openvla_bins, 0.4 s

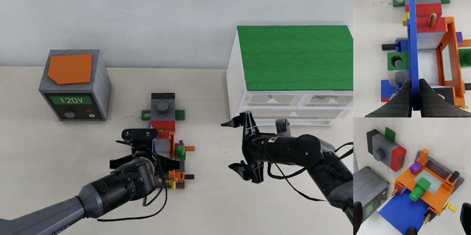R 136 69 706, -52 2 86, 19 98 10, 99. L -75 109 742, 0 -2 100, 100 1 0, 6. Camera 865, 0 -51 -86

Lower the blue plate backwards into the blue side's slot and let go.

128 128 128 128 128 128 254 128 132 135 128 128 128 0
